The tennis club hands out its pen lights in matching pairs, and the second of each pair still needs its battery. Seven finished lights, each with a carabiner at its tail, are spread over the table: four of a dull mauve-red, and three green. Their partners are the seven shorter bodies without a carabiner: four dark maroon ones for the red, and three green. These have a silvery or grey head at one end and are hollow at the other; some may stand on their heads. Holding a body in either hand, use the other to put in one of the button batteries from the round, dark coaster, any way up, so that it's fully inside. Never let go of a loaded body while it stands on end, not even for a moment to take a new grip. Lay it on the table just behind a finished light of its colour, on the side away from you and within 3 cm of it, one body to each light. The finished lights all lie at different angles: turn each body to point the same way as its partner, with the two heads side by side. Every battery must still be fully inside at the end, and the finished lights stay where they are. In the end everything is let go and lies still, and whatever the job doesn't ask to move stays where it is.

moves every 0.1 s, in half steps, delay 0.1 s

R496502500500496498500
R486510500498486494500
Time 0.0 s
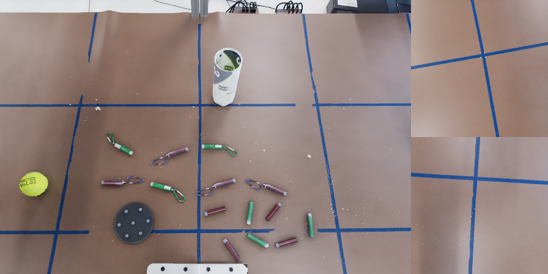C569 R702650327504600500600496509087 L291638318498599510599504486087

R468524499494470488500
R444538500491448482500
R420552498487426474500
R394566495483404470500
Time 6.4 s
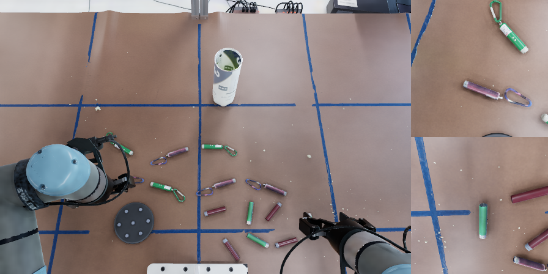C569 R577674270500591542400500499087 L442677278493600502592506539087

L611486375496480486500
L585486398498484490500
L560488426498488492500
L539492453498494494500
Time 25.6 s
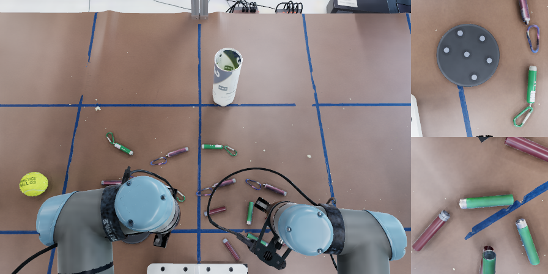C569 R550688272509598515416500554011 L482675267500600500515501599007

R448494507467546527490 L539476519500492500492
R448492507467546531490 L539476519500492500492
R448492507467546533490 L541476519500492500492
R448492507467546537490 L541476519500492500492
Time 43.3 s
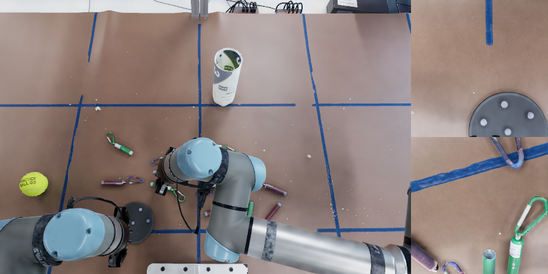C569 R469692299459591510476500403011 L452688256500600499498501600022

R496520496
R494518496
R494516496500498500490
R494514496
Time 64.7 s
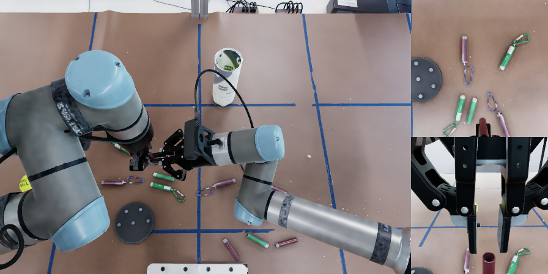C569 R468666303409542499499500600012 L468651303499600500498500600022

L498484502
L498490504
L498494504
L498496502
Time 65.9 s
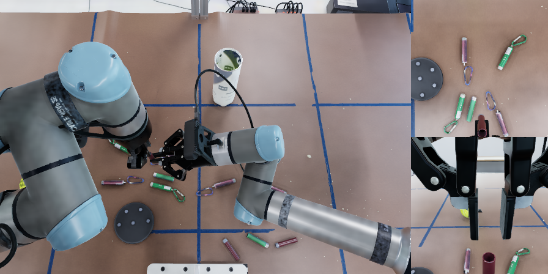C569 R468666303409542499499500600012 L467649303500600500498500600022

L292486432
L257468411
L304468423
L320458421
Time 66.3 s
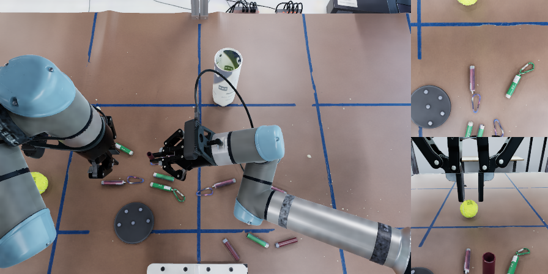C569 R468666303409542499499500600012 L442648295500600500498500600022

L362460434
L405468453
L439478470
L468488483
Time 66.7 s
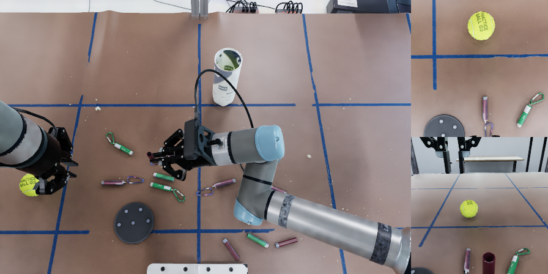C569 R468666303409542499499500600012 L427643288500600500498500600022

L484494492
L492496496
L496498498
hold
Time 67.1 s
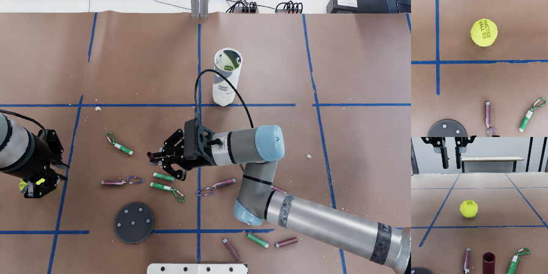C569 R468666303409542499499500600012 L425643287500600500498500600022

hold
R494504500498502498490
R476514503488508492490
R452528505474516483490
R426546508457526473490
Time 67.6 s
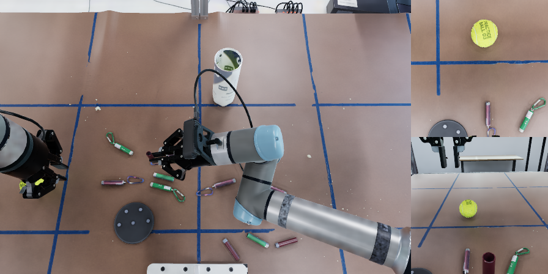C569 R467666304410543499500501600012 L425642287500600500498500600022

R402564507443538464490
R384574505431548454490
R374582502423560448490
R372582496418568442490
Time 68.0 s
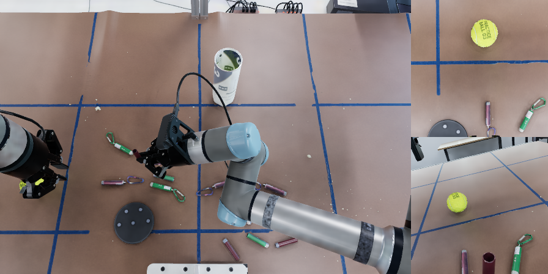C569 R457673305417555501515522596012 L425642287500600500498500600022

R378578487418576438490
R389568481422580438490
R403558473428582440490
R421544468436578444490
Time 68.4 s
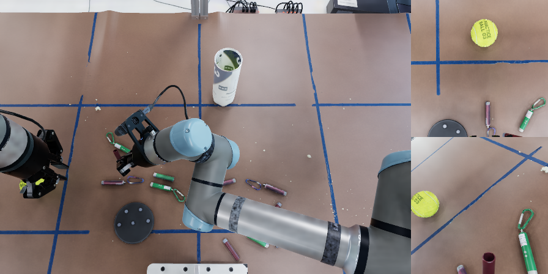C569 R442682305433575501550543575012 L425642287500600500498500600022

R437532468447572447490
R453522469459560457490
R467514475471546467490
R479508481481530479490
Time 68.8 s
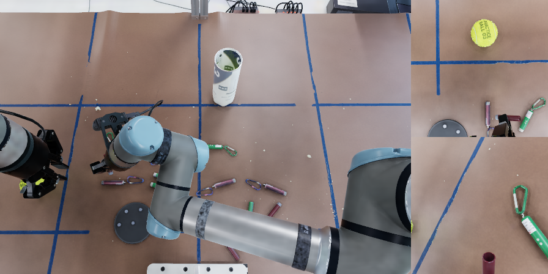C569 R433687301453588500580543542012 L425642287500600500498500600022

R490504486490518486490
R494504490494508494490
R498502494
R498502494
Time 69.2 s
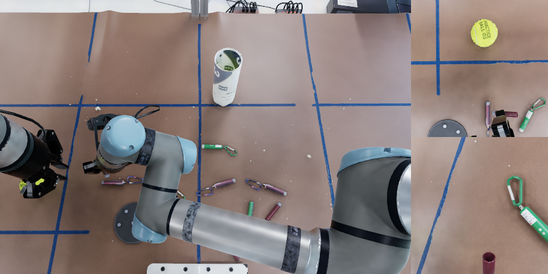C569 R432687300458591499585540534012 L425642287500600500498500600022

R500502494
R500502496
R500502496
hold
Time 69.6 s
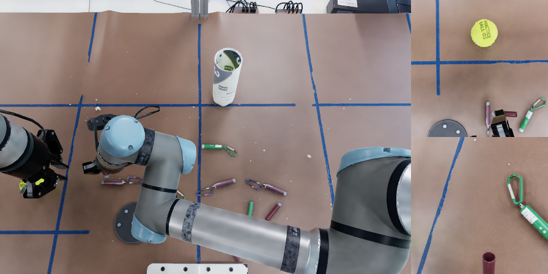C569 R431687300458591499585540534012 L425642287500600500498500600022

hold
R500500500482540499490
R500500502464580499490
R500500502448616497490
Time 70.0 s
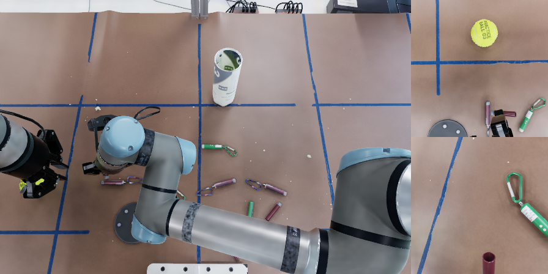C569 R431687299458591498588541526012 L425642287500600500498500600022

R500500502436640498490
R500498502430652498490
R498498502428658498490
R498498502426660498490
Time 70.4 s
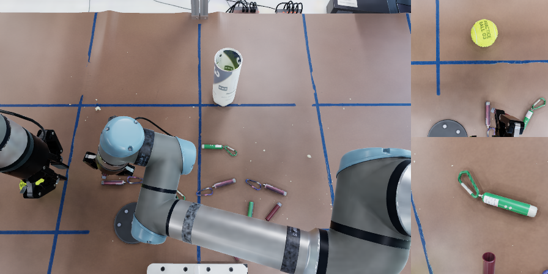C569 R432688299458591499587540471012 L425642287500600500498500600022

R498496502424662498490
R500496502424664498490
R500498502422666498490
R502498504440630498490
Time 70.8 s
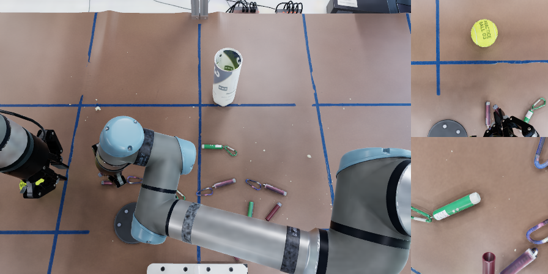C569 R431688299458591498542518411012 L425642287500600500498500600022

R502498504458592499490
R502498506474558499490
R502498506486530498490
R502498506494516500490
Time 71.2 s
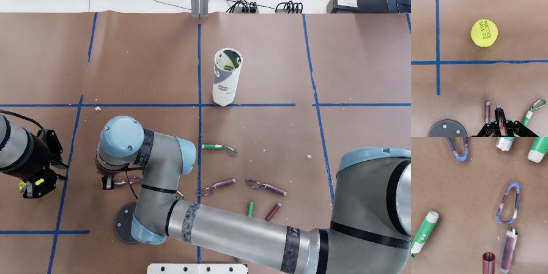C569 R431687299458591498508502400012 L425642287500600500498500600022

R502498506498508500490
R502498506
R502498506
R502500504
